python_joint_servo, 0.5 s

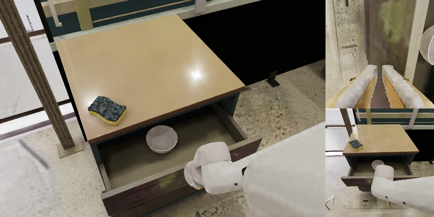R joints 10 6 39 123 -39 41 -12, 488 -35 107, 43 0 -90, 90 0 43, 8. Camera 124 230 939, 61 -28 -74, -42 -91 0
arm.servo_j([0.170, 0.103, 0.688, 2.155, -0.688, 0.710, -0.201])
arm.gripper.move(0.008)

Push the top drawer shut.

arm.servo_j([0.206, 0.216, 0.583, 2.024, -0.818, 0.703, -0.197])
arm.gripper.move(0.009)
